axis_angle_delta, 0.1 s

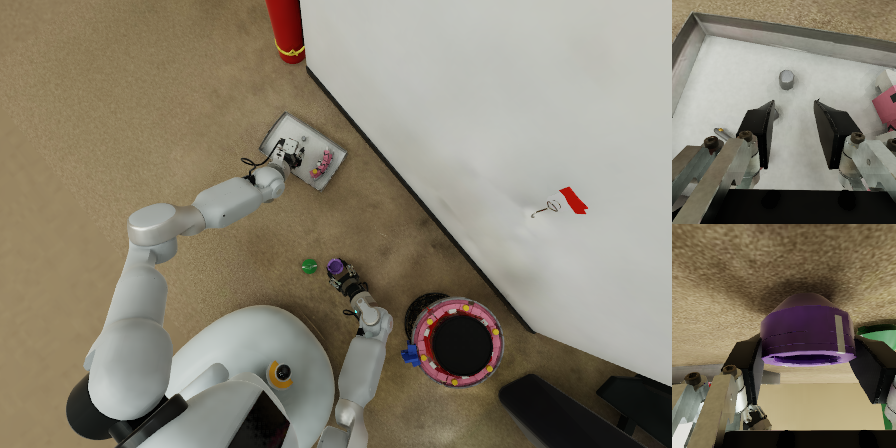R 328 110 24, 4 74 -67, -100 5 0, 58. L 516 530 64, 58 30 -76, 45 -89 -1, 34. Camera 382 164 1267, 4 5 -100, 76 -65 0

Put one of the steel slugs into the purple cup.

right position: 0.0 0.0 0.0; rotation: 0.94 0.07 0.32 0.1; gripper: 4.5
left position: 0.5 0.4 -0.1; rotation: -0.02 -0.50 0.87 1.2; gripper: 3.5
